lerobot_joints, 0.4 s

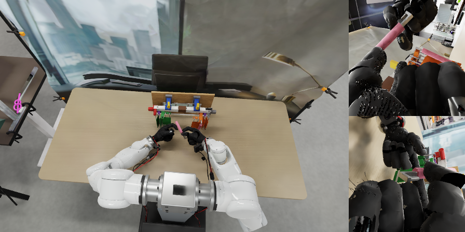R joints -101 -65 72 -122 21 41 5, 380 -11 205, 21 97 15, -55 -1 84, 10, tips -14 -142 199, -12 -155 192, -21 -125 110, -6 -125 109, 8 -117 98. L joints 71 -56 -29 -69 -71 -36 -35, 399 35 180, -7 -62 78, 70 -59 -41, 28, tips -16 125 205, -5 160 198, -19 123 108, -9 124 94, 8 116 92. Camera -135 20 1262, 50 2 -86, 7 -100 2
{"right_j1.pos": -101.3, "right_j2.pos": -65.0, "right_j3.pos": 71.7, "right_j4.pos": -121.6, "right_j5.pos": 21.0, "right_j6.pos": 40.8, "right_j7.pos": 4.6, "right_grip.pos": 11, "right_thumb_x.pos": -14.5, "right_thumb_y.pos": -142.4, "right_thumb_z.pos": 199.1, "right_index_x.pos": -12.5, "right_index_y.pos": -155.3, "right_index_z.pos": 192.4, "right_middle_x.pos": -20.9, "right_middle_y.pos": -124.8, "right_middle_z.pos": 110.4, "right_ring_x.pos": -5.8, "right_ring_y.pos": -125.0, "right_ring_z.pos": 109.4, "right_little_x.pos": 8.2, "right_little_y.pos": -117.3, "right_little_z.pos": 98.3, "left_j1.pos": 70.7, "left_j2.pos": -55.7, "left_j3.pos": -29.0, "left_j4.pos": -68.7, "left_j5.pos": -70.8, "left_j6.pos": -36.2, "left_j7.pos": -35.0, "left_grip.pos": 30, "left_thumb_x.pos": -15.6, "left_thumb_y.pos": 125.2, "left_thumb_z.pos": 205.4, "left_index_x.pos": -4.6, "left_index_y.pos": 160.2, "left_index_z.pos": 198.3, "left_middle_x.pos": -19.2, "left_middle_y.pos": 123.0, "left_middle_z.pos": 108.1, "left_ring_x.pos": -9.0, "left_ring_y.pos": 124.0, "left_ring_z.pos": 93.5, "left_little_x.pos": 7.6, "left_little_y.pos": 115.6, "left_little_z.pos": 92.4}

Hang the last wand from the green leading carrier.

{"right_j1.pos": -101.3, "right_j2.pos": -65.1, "right_j3.pos": 71.6, "right_j4.pos": -121.6, "right_j5.pos": 21.0, "right_j6.pos": 40.8, "right_j7.pos": 4.6, "right_grip.pos": 0, "right_thumb_x.pos": -14.6, "right_thumb_y.pos": -142.3, "right_thumb_z.pos": 199.2, "right_index_x.pos": -12.5, "right_index_y.pos": -155.4, "right_index_z.pos": 192.4, "right_middle_x.pos": -20.9, "right_middle_y.pos": -124.8, "right_middle_z.pos": 110.3, "right_ring_x.pos": -5.8, "right_ring_y.pos": -125.0, "right_ring_z.pos": 109.3, "right_little_x.pos": 8.1, "right_little_y.pos": -117.4, "right_little_z.pos": 98.1, "left_j1.pos": 70.3, "left_j2.pos": -55.5, "left_j3.pos": -28.6, "left_j4.pos": -73.3, "left_j5.pos": -68.6, "left_j6.pos": -35.2, "left_j7.pos": -30.9, "left_grip.pos": 33, "left_thumb_x.pos": -14.7, "left_thumb_y.pos": 126.0, "left_thumb_z.pos": 205.1, "left_index_x.pos": -4.5, "left_index_y.pos": 160.0, "left_index_z.pos": 198.2, "left_middle_x.pos": -19.3, "left_middle_y.pos": 123.1, "left_middle_z.pos": 108.1, "left_ring_x.pos": -9.1, "left_ring_y.pos": 124.0, "left_ring_z.pos": 93.5, "left_little_x.pos": 7.5, "left_little_y.pos": 115.7, "left_little_z.pos": 92.4}
